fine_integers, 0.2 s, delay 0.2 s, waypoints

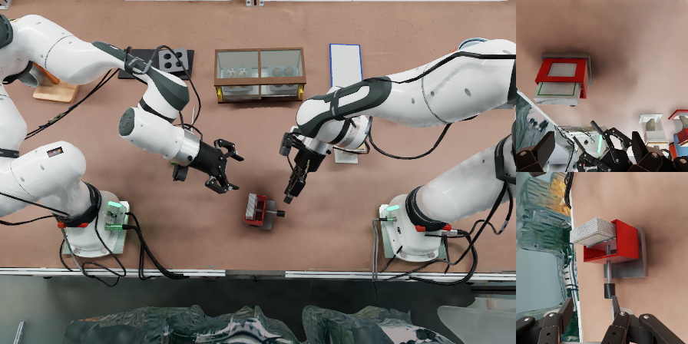R 32 -110 128, -62 39 -68, 70 -11 -70, 50. L 81 36 184, -9 -69 -72, 99 -13 0, 89. Camera -234 -27 1034, 36 1 -93, 1 -100 -1
3151,-11026,12759,-18737,-14132,3605,5000,8101,3640,18372,18978,16627,-7681,8880

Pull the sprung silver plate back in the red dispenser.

3672,-12203,15074,-18654,-14069,3531,4976,8151,3710,18206,18986,16643,-7680,8835
